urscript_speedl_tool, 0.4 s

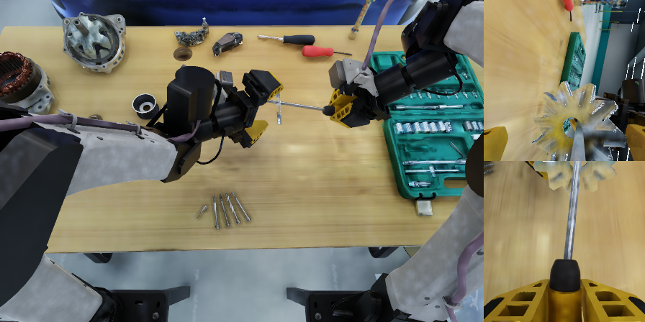R 193 452 305, -66 75 -1, -3 -1 100, 22. L 58 444 309, 82 31 47, 22 -95 24, 93. Camera 550, 1 92 40, 100 -1 0

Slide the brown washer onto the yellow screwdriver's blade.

speedl(in_tool([0.000, 0.000, 0.000, 0.00, 0.00, 0.01]), a=5) # right
rq_move(255) # right
speedl(in_tool([0.061, 0.022, -0.084, -0.10, -0.23, -0.05]), a=5) # left
rq_move(1) # left
